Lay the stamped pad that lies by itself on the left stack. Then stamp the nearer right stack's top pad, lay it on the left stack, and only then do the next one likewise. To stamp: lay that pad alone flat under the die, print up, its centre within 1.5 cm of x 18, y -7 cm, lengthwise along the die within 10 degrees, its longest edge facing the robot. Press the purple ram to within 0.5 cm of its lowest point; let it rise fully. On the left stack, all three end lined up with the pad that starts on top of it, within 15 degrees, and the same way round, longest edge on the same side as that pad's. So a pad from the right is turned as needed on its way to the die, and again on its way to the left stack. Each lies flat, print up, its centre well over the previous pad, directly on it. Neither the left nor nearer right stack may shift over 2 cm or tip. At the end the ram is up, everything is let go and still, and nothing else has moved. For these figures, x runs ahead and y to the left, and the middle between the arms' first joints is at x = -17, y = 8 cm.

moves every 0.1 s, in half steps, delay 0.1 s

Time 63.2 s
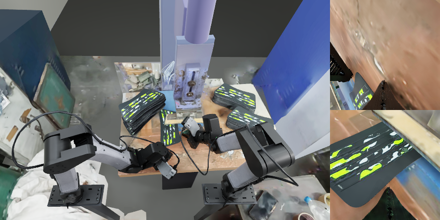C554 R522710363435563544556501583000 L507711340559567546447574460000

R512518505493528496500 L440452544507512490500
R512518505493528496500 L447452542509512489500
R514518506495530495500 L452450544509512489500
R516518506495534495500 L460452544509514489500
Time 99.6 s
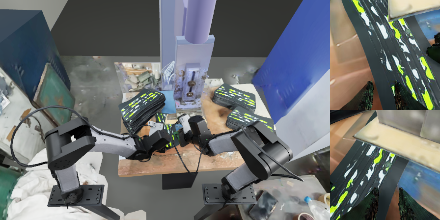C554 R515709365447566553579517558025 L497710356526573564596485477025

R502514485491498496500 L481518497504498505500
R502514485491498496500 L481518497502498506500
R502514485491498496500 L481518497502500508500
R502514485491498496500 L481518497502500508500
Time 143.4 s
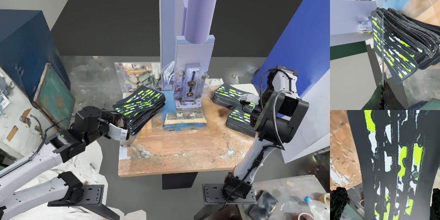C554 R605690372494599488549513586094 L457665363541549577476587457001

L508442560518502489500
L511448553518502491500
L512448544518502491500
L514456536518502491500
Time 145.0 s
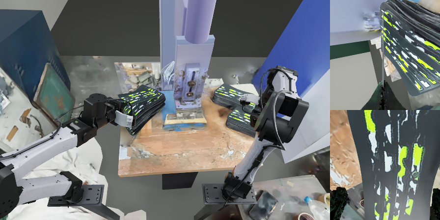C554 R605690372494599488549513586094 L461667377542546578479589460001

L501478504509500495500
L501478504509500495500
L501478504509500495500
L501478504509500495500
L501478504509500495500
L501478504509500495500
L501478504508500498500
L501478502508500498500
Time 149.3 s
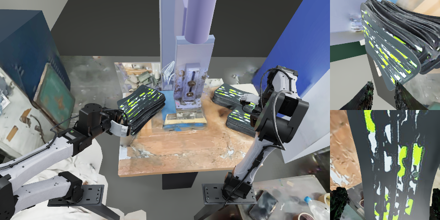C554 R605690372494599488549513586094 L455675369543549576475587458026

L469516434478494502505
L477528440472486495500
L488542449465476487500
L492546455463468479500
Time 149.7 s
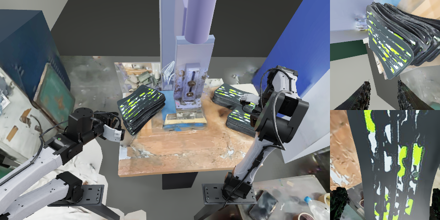C554 R605690372494599488549513586094 L452671361544549575480587455032

L490544463463460473505
L485542469465456470505
L484542473465454470505
L484544473465452470500
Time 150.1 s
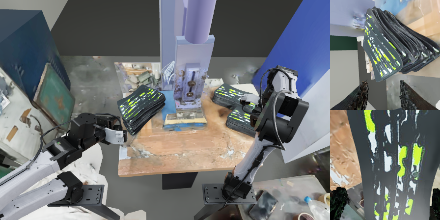C554 R605690372494599488549513586094 L455671356543550575499584445037

L485542475465452470500
L483538478467450470500
L482536480469448471505
L484532480471448471505
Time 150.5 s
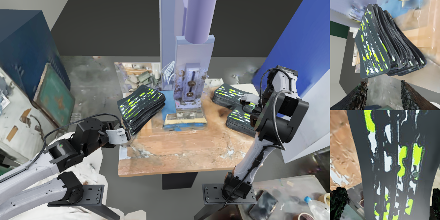C554 R605690372494599488549513586094 L456673353540552576523574437040

L484528481471448471505
L483526482471448471500
L483520484473448470500
L485512483475448470500
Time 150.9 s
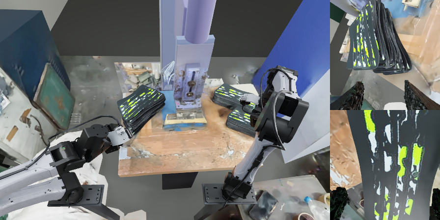C554 R605690372494599488549513586094 L458674348535554576550558435045

L485510483475448470506
L483510484475448472506
L483510484475448472505
L483512482478450473500
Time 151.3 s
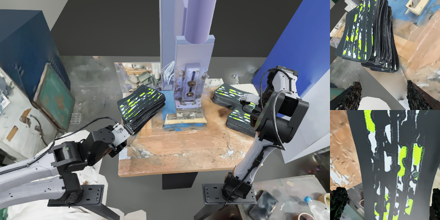C554 R605690372494599488549513586094 L460675345532558575570540440052

L483512482478450473500
L481510483478450473500
L479508485481450476505
L480508487481452478505
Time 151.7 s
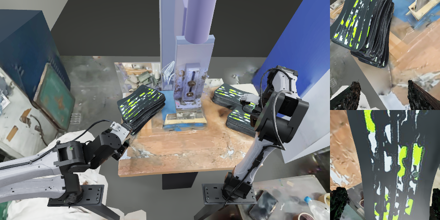C554 R605690372494599488549513586094 L461676342529561574583522449054

L478510489486460485500
L476510490486460487500
L478508487486462487500
L478506489489464491500
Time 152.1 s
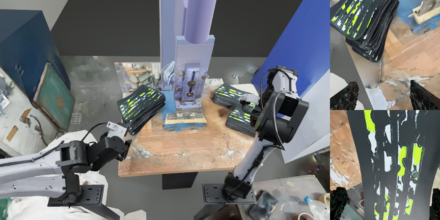C554 R605690372494599488549513586094 L462676339527564572593503463057

L476506496493472498500
L473508501497480505500
L472508504501486510500
L474506503502488514500
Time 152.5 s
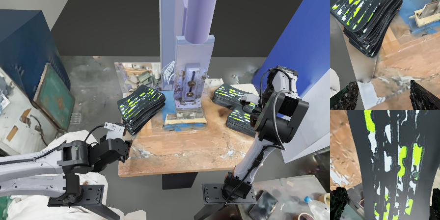C554 R605690372494599488549513586094 L463676338526565572595494471057

L474506503502490516500
L474506503502492516500
L476504504502492516500
L476504504504492515500
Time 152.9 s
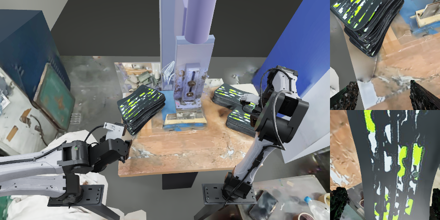C554 R605690372494599488549513586094 L462676338525565572596494472057

L476504504502492516500
L476504504502492516500
L476504504502492516500
L476506504502492516500
L476506504502492516500
L478504502504494513500
L480504501504496513500
L480504501503496512500
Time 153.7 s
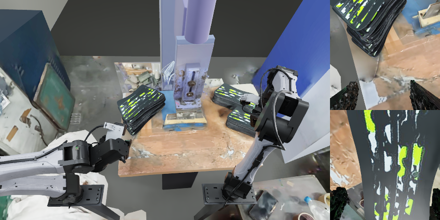C554 R605690372494599488549513586094 L462676338523565572596495473057

L480504501501496512500
L482504501501496512500
L482504501501496512500
L482504501503496512500
L482504501503496512500
L482504501503496512500
L482504501501496512500
L482504501501496512500
L484504502501496510500
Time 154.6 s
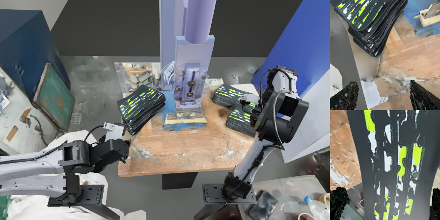C554 R605690372494599488549513586094 L461676338522565573596497473057

L486502502502496508500
L488502501502496508500
L488502501502496508500
L488502501500498508500
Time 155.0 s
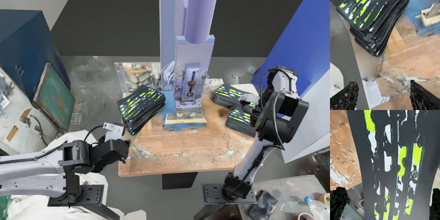C554 R605690372494599488549513586094 L461676338521565573596497474057

L488502501500498508500
L490504501500498508500
L486504531494504510500
L484506561491508513500
L488504582485516513500
L509502556488524508500
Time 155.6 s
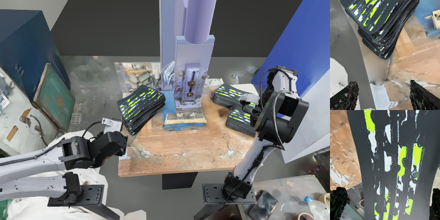C554 R605690372494599488549513586094 L456677344516568572598500478057

L523500554485532506489
L527500559485536504489
L518500580483534505494
L521498554488530501500
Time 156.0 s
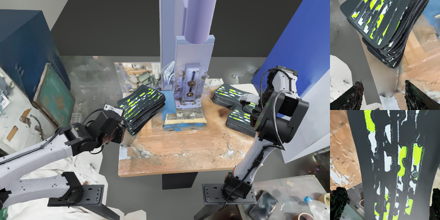C554 R605690372494599488549513586094 L454678357516575564596503472047

L525498553488534501493
L525500560485536500493
L516500579482534503500
L510504582482532503493
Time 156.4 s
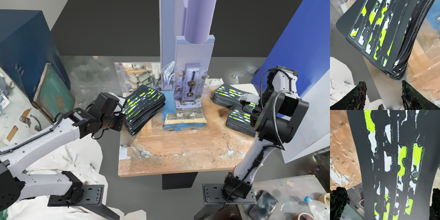C554 R605690372494599488549513586094 L454678369520580557593502464040

L513506575480536503493
L510512566478534504500
L505516563476532504493
L503518562474532505493
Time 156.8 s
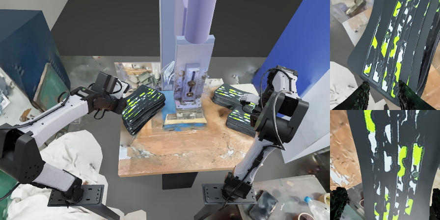C554 R605690372494599488549513586094 L454677384523584550589502455030

L501520562474530505500
L501520541476526503500
L499524535476526503493
L497524540472526504493
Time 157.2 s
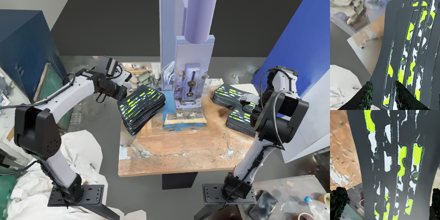C554 R605690372494599488549513586094 L454676396525587543586501448025

L495524557472524504500
L495530535474520503500
L494534524468524505494
L495534528464526506494
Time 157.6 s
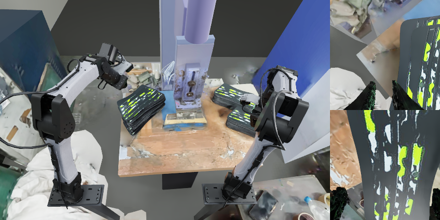C554 R605690372494599488549513586094 L453676409525590537582501443019

L497530528468524503500
L492546502464522504495
L492554477460524505495
L503566472465520501500
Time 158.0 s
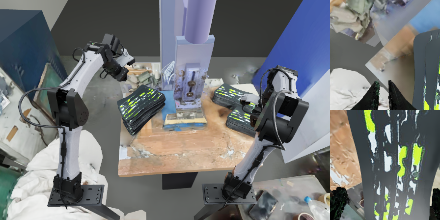C554 R605690372494599488549513586094 L453676420524592530577500436011

L505578465469514500500
L505582459470510498500
L505568467476508496500
L510554476484508494500
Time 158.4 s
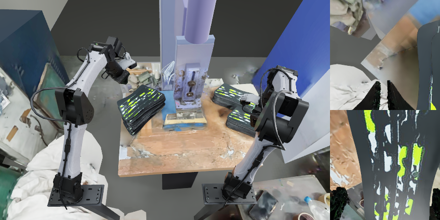C554 R605690372494599488549513586094 L452684418523595520574496433010

L512548484490506493500
L513542486492506492500
L513528488494506493500
L512516490498506492500
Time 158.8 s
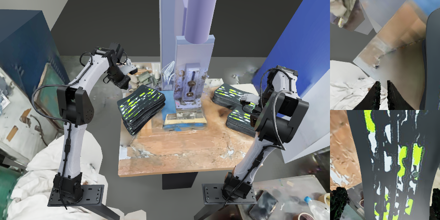C554 R605690372494599488549513586094 L452690417522596516574495433010

L511516489498506492500
L508516483496504493500
L508500485498504492500
L509488489500504492500
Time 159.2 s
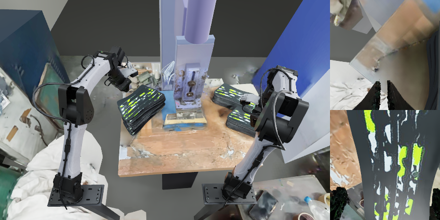C554 R605690372494599488549513586094 L452695416522596515574494433010

L507482490500504492500
L507482488500504492500
L508482485498504492500
L508482485498504492500
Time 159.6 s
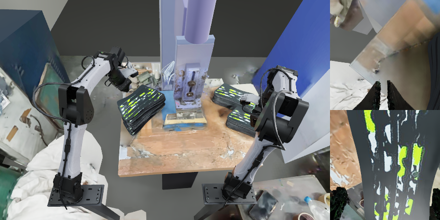C554 R605690372494599488549513586094 L453695417522596516574494433010

L508482483498504492500
L506482484498504492500
L506482484498504492500
L508482483498504492500
L508484483498504492500
L508484483498504492500
L508486483496504493500
L508484483496504493500
L506484484496504493500
L506484484496504493500
L506484484496504493500
L508484483496504493500
L508484483496504493500
L506484484498504492500
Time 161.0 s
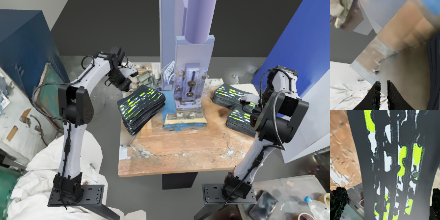C554 R605690372494599488549513586094 L453695417522596516574494433010

L506486484496504493500
L506486484496504493500
L506488484496504495500
L506490484496504495500
